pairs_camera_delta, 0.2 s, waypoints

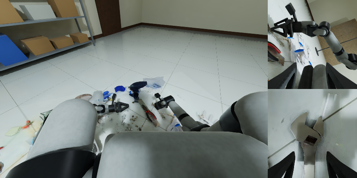R 237 171 843, -15 38 91, 92 -29 27, 48. L -49 128 639, 98 -14 12, 6 -38 -92, 44. Base. Camera 759, 0 -70 -71

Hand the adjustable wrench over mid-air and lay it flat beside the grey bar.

R: position x=-2 y=-23 z=-23 rotation rx=+0.6 ry=-0.4 rz=+0.1 grip=+1 | L: rotation rx=+0.0 ry=+0.0 rz=+0.1 grip=+1 | base forward=+0 left=+0 turn_left=+0.0
